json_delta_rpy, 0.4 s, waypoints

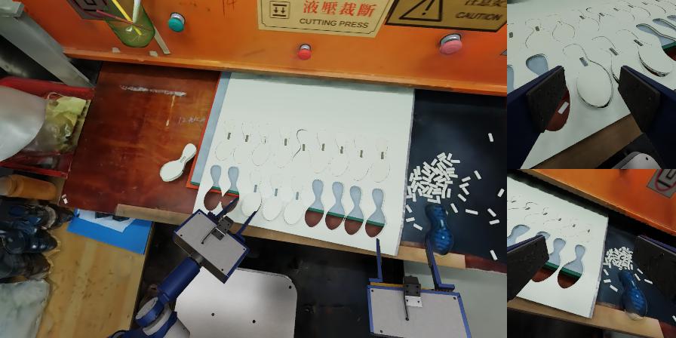R 393 -403 174, 94 -1 -34, 10 -94 33, 86. L 434 -39 94, 72 -40 -56, -49 -87 0, 52. Camera 372 -119 776, 25 10 -96, 14 -99 -6

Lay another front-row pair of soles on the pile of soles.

{"right": {"position": {"x": 0.0, "y": -0.2, "z": -0.1}}, "left": {"position": {"x": -0.1, "y": -6.0, "z": -9.1}, "rotation": {"roll": 0.2, "pitch": 0.0, "yaw": 0.1}, "grip": 0.59}}
